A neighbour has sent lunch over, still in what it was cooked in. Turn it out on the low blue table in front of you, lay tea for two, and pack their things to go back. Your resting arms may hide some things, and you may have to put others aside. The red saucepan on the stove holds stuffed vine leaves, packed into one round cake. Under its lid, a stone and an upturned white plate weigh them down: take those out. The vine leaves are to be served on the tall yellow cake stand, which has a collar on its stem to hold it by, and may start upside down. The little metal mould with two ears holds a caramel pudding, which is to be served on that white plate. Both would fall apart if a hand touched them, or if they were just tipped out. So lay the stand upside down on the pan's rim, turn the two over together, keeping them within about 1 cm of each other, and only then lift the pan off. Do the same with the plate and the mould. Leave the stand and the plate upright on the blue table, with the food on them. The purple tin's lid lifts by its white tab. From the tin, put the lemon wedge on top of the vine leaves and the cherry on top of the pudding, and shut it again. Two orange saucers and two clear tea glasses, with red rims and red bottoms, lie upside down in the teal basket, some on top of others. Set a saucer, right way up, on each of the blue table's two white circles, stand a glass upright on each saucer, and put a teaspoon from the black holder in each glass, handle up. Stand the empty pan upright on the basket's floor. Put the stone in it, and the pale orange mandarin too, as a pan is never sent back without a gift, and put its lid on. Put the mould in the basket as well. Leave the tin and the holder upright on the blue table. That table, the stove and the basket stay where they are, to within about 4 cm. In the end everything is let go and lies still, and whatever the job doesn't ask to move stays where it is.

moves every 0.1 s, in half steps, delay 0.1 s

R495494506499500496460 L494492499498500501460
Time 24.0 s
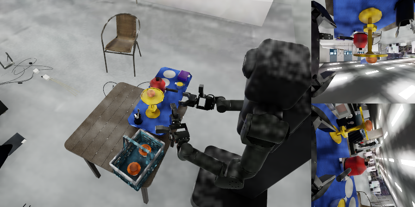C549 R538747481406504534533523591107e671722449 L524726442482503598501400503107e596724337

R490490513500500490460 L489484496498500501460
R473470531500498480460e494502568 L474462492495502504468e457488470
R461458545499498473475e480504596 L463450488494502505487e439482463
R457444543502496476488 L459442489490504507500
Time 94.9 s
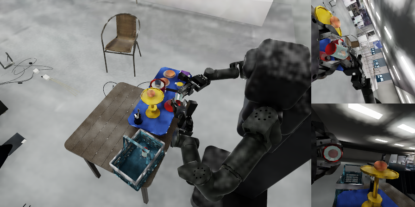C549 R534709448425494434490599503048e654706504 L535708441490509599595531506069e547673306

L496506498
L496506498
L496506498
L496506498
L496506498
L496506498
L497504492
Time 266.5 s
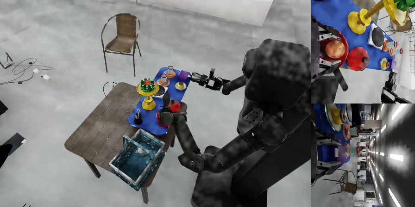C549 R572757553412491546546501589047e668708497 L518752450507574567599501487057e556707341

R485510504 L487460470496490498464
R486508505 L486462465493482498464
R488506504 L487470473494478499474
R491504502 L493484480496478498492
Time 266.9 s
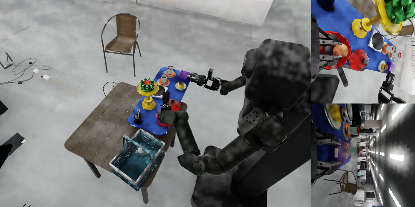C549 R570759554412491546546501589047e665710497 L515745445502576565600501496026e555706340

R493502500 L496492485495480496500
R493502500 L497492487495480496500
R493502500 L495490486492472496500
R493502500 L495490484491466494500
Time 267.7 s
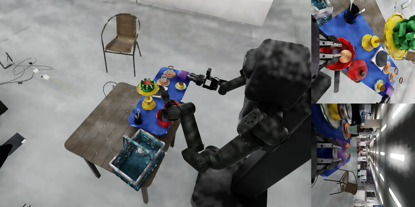C549 R567759555412492546546502589028e663710497 L514743440482581555594499533021e560710347

R502502499500500500473 L485488467482454493500e452460499
R500502497500500500473 L482478461484452492500e469474509
L480476457485452494500e481486512
L481476459487456493500e488490507
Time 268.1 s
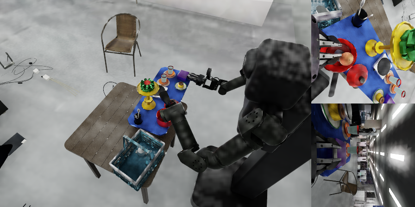C549 R568759555412492546546502589028e663710497 L512744437473585545586500551021e556707347

L486482468491468494500
L487490473494474495500
L495498484498482494500e482482476
L497504487496488495500e472474461
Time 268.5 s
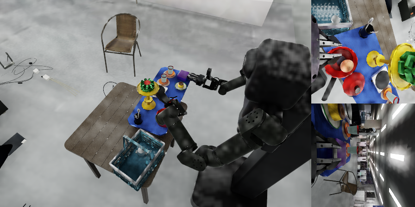C549 R568759555412492546546502589028e663710497 L510741433469588536576500565021e555707349

L490504480493492500500
L494502489496492501500
L498502491e489488486
L502504496e489488486
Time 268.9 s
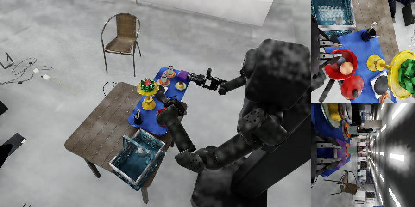C549 R568759555412491546546501589028e663710497 L510741431467589532571501570021e552704344

L498502494
hold
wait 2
R500498500499500496490 L496508501
R500496500496500491490 L491514504
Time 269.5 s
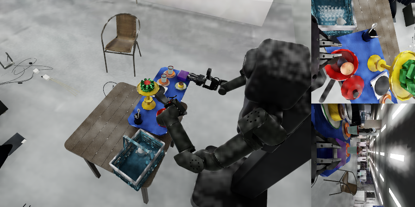C549 R567759555412492546546502589028e664709498 L509741431467589532571502570021e551703343

R501488502491500482490 L490522507e488488494
R501482502488500474490 L493526508e488486494
R501476504484498469490 L488526501
R500476503483498468490 L491524502
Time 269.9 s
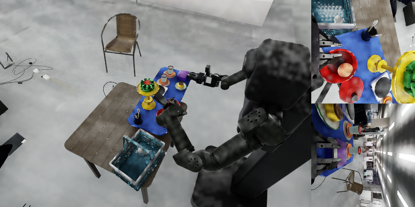C549 R567756555412507546546502589028e672698506 L508746432467589532571501570021e550701343

R498474504485500467490 L495520504
R498474504483500465490 L496518505500498497500
R494476505483500465490 L499518506
R492476506483500465490 L498520504e495494496
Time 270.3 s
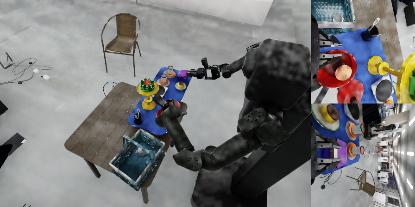C549 R566751555416534543547502588028e675678518 L506749433467589532571501571021e550701343

R490476507483500465490 L500520503e495494496
R487472510485498467490 L494518499
R484472509486498468490 L496512501
R483470511486500468490 L497510502
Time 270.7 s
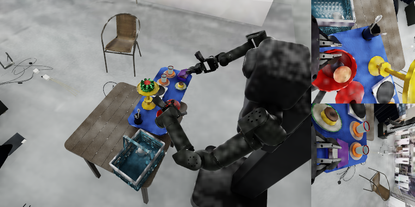C549 R565748556430562536546501589028e671666524 L506753433467589531571501571021e549701343

R480470513484502469490 L498506504500500500479
R475470514484502469490 L500502503500500500479
R475474514484502472490 L501500502500500500489
R475474514486502475490 L500500500500500500495
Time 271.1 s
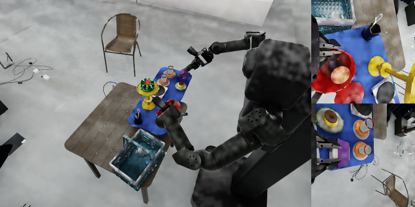C549 R563745557445579528546500589028e666668525 L505754434467589532571501571007e549701343

R483480511493502488490 L500500500500500500495
R483482511494500489490 L500500500500500500495
R487484510491500484490
R483482508493502488490
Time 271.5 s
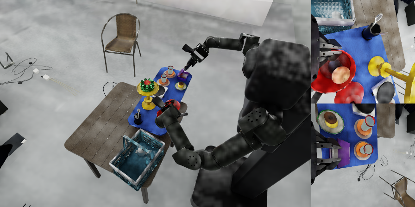C549 R561743558458588521546500589028e653674525 L505754434467589532571501571007e549701343

R483484508493502488490
R484484509491500484490
R486486508492500486490
R488488507496502491490
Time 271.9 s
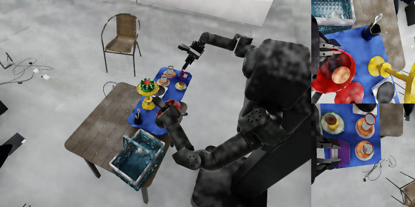C549 R559741559467593517546500589028e643675525 L505754434467589532571501571007e549701343

R489488506495502494490
R491490504498500497518
R494492502500500500518
R497494502501502502516
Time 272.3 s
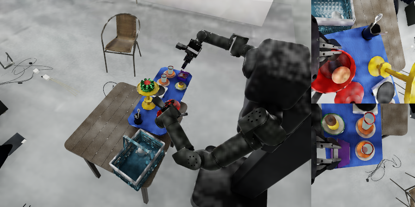C549 R558741560472595514547500588034e636673524 L505754434467589532571501571007e549701343

R498496501500502500505e502490503
R498496501e502490503
R502494506
R502494506
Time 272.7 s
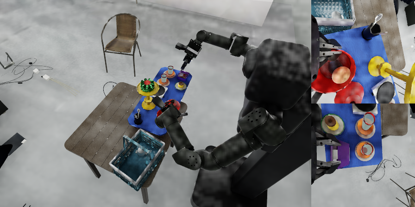C549 R557741559472595515547500588044e636672525 L505754434467589532571501571007e549701343

R501494504
R501494504
R501494504
R501496504
R501496504
R500496503
R500496503
R501496502
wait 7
R502498499 L500492500
R506494498 L500484500
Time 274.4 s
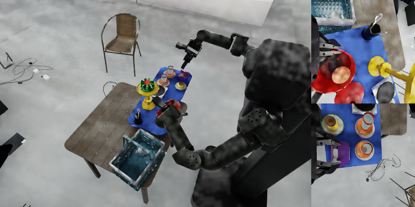C549 R558740560472595515547500588044e637672525 L505754434467589531571501571007e549701343

R517492492 L501462502
R526492488 L498444504
R532502483e548486511 L496430498
R534510479e553484510 L496424488
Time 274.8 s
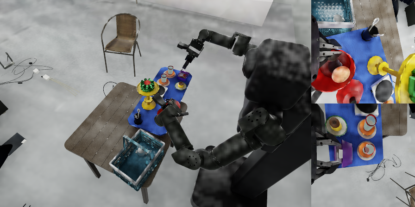C549 R561738557471595514548502588044e643671526 L506745433468590531571501571007e547699343

R531522484502498506482 L493428470
R517524487501498514482 L491432459501498502495e476460453
R516522491503500513487 L492446460e475456451
R514518492503500510500 L491446459
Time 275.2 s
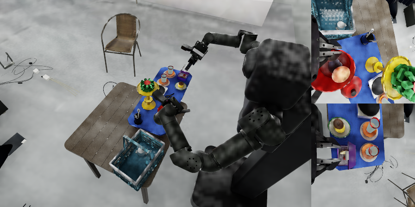C549 R565741555464592515547504588029e652669527 L506734427468589531570500571007e545695338

R510518490501500512500 L496444455500498503495
R508516491500500510500 L494446459
R508516491500500507500 L493446458e483444448
R504514495500500507500 L492448460501496502495e483436445
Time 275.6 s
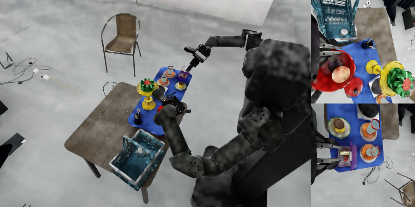C549 R566744553457589516547507588027e660667527 L506724419467589531570501572007e542688330

R504514495500500507500 L488452458
R503510498 L493468475
R505510496 L493480478
R503508498501500504500 L490484477e497462472
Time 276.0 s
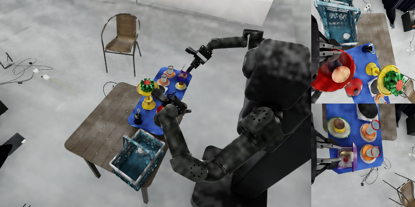C549 R566746552454587517547508588027e662666526 L505717413466589530569502573007e541679322

R503508498 L487484477502498499495e495458471
R506510498 L486484478
R500508497500500503500 L491488484
R499506498 L492492486
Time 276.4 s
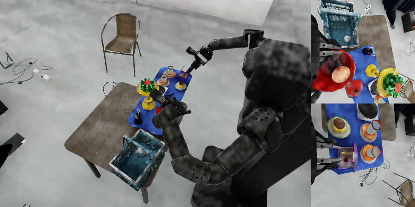C549 R566747552451586517547509588027e664665526 L503715409466589530568501573007e540674318

R503506498 L492490486
R502508496501500504500 L494490492e499480488
R502512496502500509500 L496492498e498480491
R505512496 L497496500
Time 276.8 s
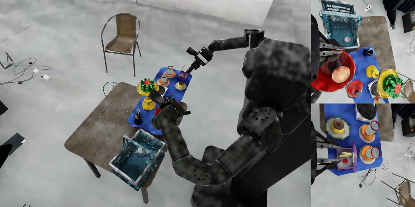C549 R566747551448584517547511588027e665665526 L503714407467589530568501573007e540673316

R506508498 L497496500
hold
hold
hold
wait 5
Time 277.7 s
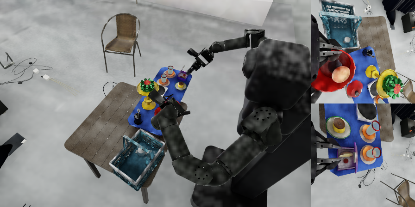C549 R567749551447583517547511588027e665664526 L502714407466589530568501573007e540671316

R498504504502500499500
R494506509503500498500
R490508510
R490506510502498499500
R490506510503498498500
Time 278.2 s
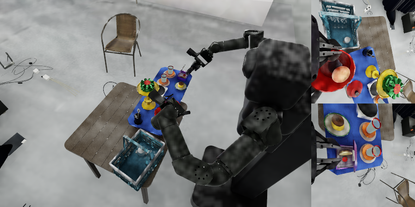C549 R566750553449584519546509588027e664666526 L502714407466589530568501573007e540671316

R490504507
R490504507503500500500
R493506510
R492506509502500499500
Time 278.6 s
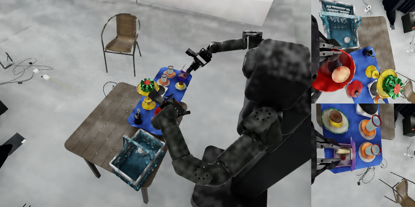C549 R565751556449584521546506589027e662668526 L502714407466589530568501573007e540671316

R490506510503500498500
R487506510
R490506510504500499500
R490506510
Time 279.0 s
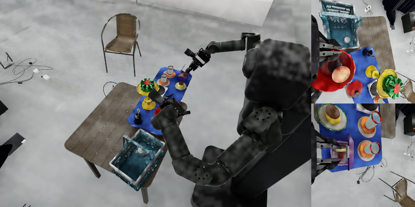C549 R564753558451584523546503589027e660671526 L502714407466589530568501573007e540671316

R490506507503500498500
R492504503
R491504504
R493508508502500499500
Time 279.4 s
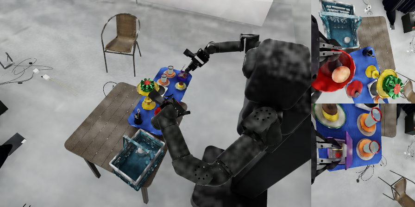C549 R563754560452584524546501589027e658672525 L502714407466589530568501573007e540671316

R492510506
R489510506502500499500
R490510507
R491512502
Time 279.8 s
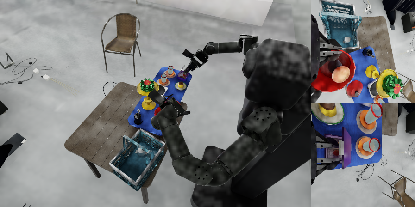C549 R561756561453584525546499589027e656674525 L502714407466589530568501573007e540671316

R493514500
R492514499
R493510500
R494510499
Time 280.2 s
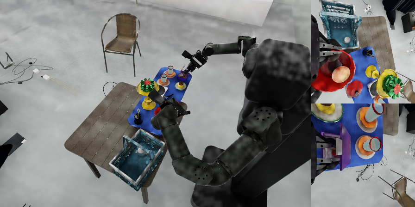C549 R561758562453584525546499589027e655676524 L502714407466589530568501573007e540671316

R494512499
R496514498
R496512498
R498512497
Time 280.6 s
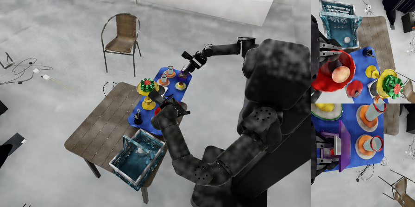C549 R560761562453584526546499589027e654677524 L502714407466589530568501573007e540671316

R498514497
R498512497
R498508497
R498502497
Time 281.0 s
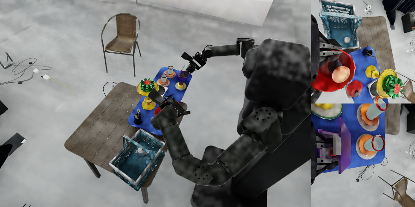C549 R560762562453584526546499589027e653678524 L502714407466589530568501573007e540671316

hold
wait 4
R499502498500498500473
R499502498500498500473
R500500500500500500482
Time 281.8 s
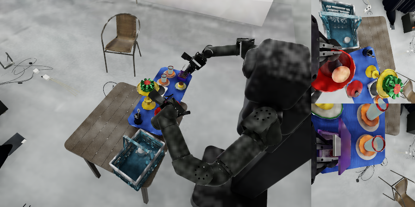C549 R560762562452584525545499589020e653678524 L502714407466589530568501573007e540671315

R500500500500500500482
R500500500500500500482
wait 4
R500496500 L485500477500496500495
R500490500 L466498453500494500495
R504476499 L454498437498492501495
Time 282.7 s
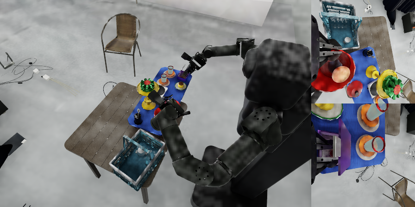C549 R560762561452584525545499589020e654678524 L501714405466589530568500574007e541671314

R509462498 L454500437498494501495
R510454487 L455502438
R512454476 L454502437500494500495
R506462462499500496490 L454500437500492500495
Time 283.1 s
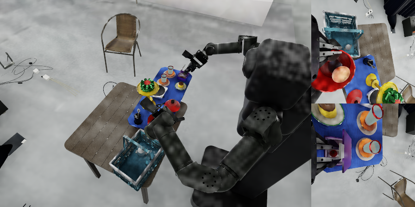C549 R561755559452584525545499589020e656674525 L492714393465589529565501576007e543668308

R504468452497500492490 L456500436500494500495
R494472439495498494490 L457500437500496500495
R488470441497500492490 L455500438498494501495
R485474441497500492490 L455502438498494501495
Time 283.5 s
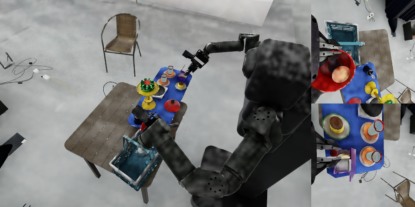C549 R562749547458588523546499589020e657672526 L482714379464589528562501578007e546665304

R479476440495498496490 L458502439500494500495
R483480448495498496490 L457500437500494500495
R484484457496500495490 L457500437
R485486464 L455500438500494500495e506476488
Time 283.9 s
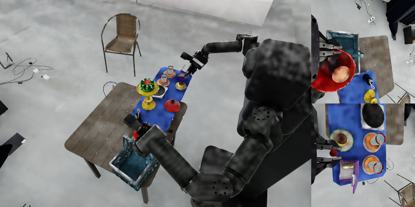C549 R559746536462590520546500589020e655674525 L474715367463589527561501580007e547663302

R487488467499500498490 L455496438500494500495e504474489
R492492473 L454496437498494501495
R493494478498498497490 L455498438498494501495
R494494479 L458500439
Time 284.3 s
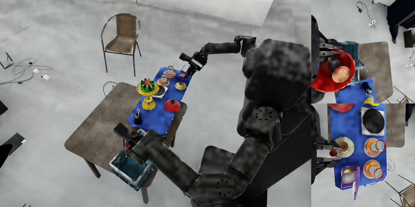C549 R558744530464591519545500589020e653675525 L465715355462589526558501582007e548660300

R493494480 L458500439500494500495
R494496482499500498490 L458500439500494500495
R494496482 L455500438500494500495
R493496485 L457500440
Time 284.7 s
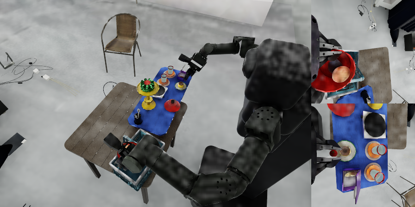C549 R557744526465592518545500589020e651676524 L456715342462589525555501583007e547658301

R493496485 L456500443498494501495
R497496490 L458500444
R499498496 L458500444500496500495
Re498508497 L461508452500494500495
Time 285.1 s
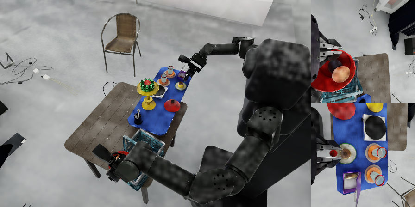C549 R556743524465592517545500589020e651677524 L449715332461589523553501585007e545657303

Re498508497 L464518462
L473540485500496500495
L481556502500494500495
L488570511
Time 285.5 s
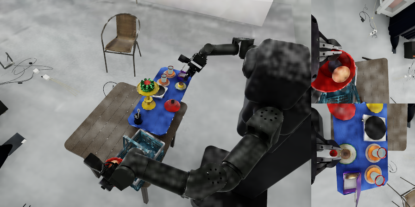C549 R556743524465592517545500589020e651678524 L442720326460589522550501587007e542658307

L489574516499496498495
L489576516499494498495
L491576517
L497566522502496499495
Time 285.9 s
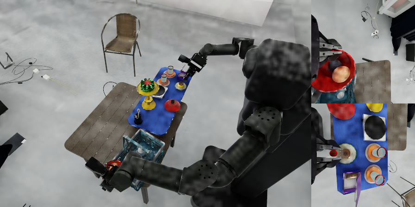C549 R556743524465592518545500589020e651678524 L439735329459589520547501588007e540664312

L506558528
L520538543
L532524551
L541514557
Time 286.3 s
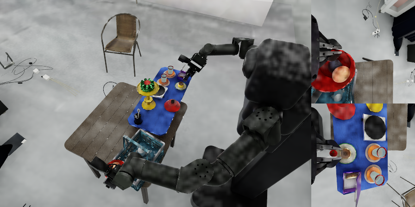C549 R556743524465592518545500589020e651678524 L441743335459589520545501589007e540668314

L543512553
L542510556
L544508557
L544508557
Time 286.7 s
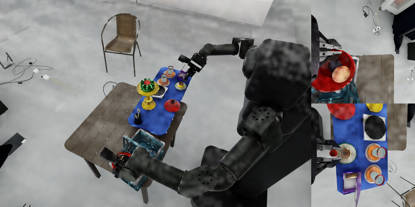C549 R556743524465592518545500589020e651678524 L450745349459589520545501589007e543672310

L542510556
L539520551
L535530546
L528546537
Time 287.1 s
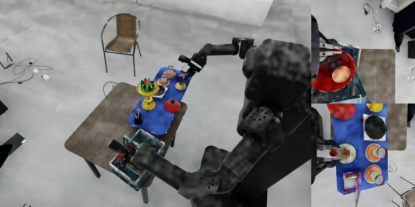C549 R556743524465592518545500589020e651678524 L457747358459589520545501589007e545675309

L521556527
L513568513
L509576506
L508576501
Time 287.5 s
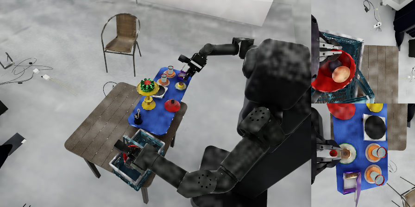C549 R556743524465592518545500589020e651678524 L459759362458589520546501589007e546680312

L507572502
L506562501
L506554501
L503544500
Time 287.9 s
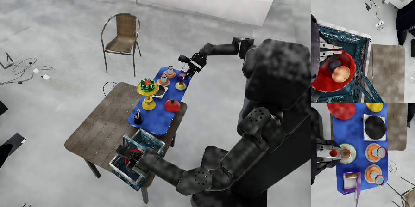C549 R556743524465592518545500589020e651678524 L460770362459589520546501589007e547684315

L506538501
L504532502
L503528500
L503526500
